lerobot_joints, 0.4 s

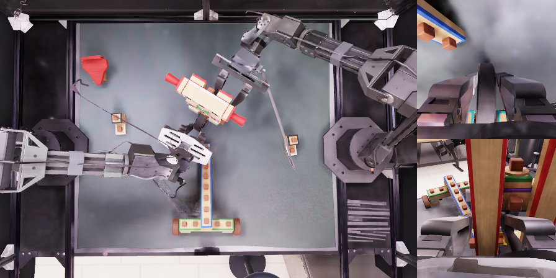R joints -42 23 8 71 89 -123, 111 -39 177, -82 51 -27, 53 85 1, 31. L joints -6 17 19 38 48 86, 60 28 60, 45 -24 -86, 47 88 -1, 23. Camera 0 -1 846, 4 -1 -100, -1 -100 1
{"right_j1.pos": -41.5, "right_j2.pos": 23.5, "right_j3.pos": 8.0, "right_j4.pos": 70.5, "right_j5.pos": 89.3, "right_j6.pos": -122.6, "right_grip.pos": 58, "left_j1.pos": -6.1, "left_j2.pos": 17.2, "left_j3.pos": 18.7, "left_j4.pos": 38.5, "left_j5.pos": 47.5, "left_j6.pos": 85.6, "left_grip.pos": 42}

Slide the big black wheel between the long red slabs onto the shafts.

{"right_j1.pos": -41.5, "right_j2.pos": 24.3, "right_j3.pos": 8.8, "right_j4.pos": 71.2, "right_j5.pos": 89.0, "right_j6.pos": -124.6, "right_grip.pos": 0, "left_j1.pos": -6.1, "left_j2.pos": 17.2, "left_j3.pos": 18.7, "left_j4.pos": 38.5, "left_j5.pos": 47.5, "left_j6.pos": 85.6, "left_grip.pos": 0}
